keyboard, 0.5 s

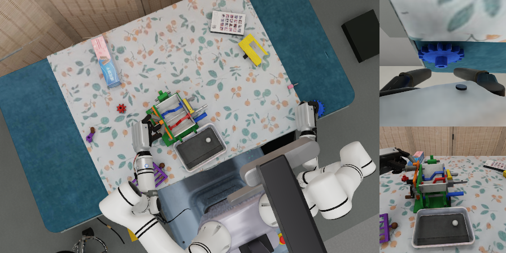R 514 1345 216, 68 64 35, -45 0 89, 31, tips -11 70 130, -10 125 137, -17 87 82, -34 86 77, -53 91 74. L -100 1215 148, 75 42 51, -55 -4 84, 13, tips -5 76 132, -3 114 138, 7 85 85, 25 87 81, 44 93 78. Camera 1385, 0 99 11, 100 0 0

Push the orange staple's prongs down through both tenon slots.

R> z7 L> f10 x13
